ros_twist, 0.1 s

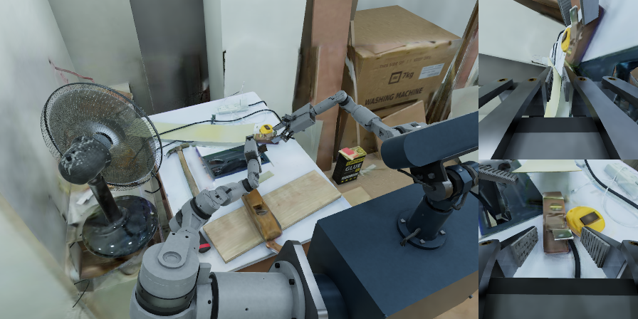R 748 -200 36, 41 59 -70, 86 -51 7, 64. L 723 -82 66, 88 -40 -27, -36 -16 -92, 15. Camera -197 368 939, 66 -28 -69, -39 -92 0

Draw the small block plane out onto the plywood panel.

right_twist: {linear: {x: 0.003, y: 0.003, z: -0.024}, angular: {x: 0.00, y: 0.00, z: 0.00}}
right_gripper: {position: 0.066}
left_twist: {linear: {x: -0.003, y: 0.006, z: 0.046}, angular: {x: 0.05, y: -0.18, z: -0.06}}
left_gripper: {position: 0.008}
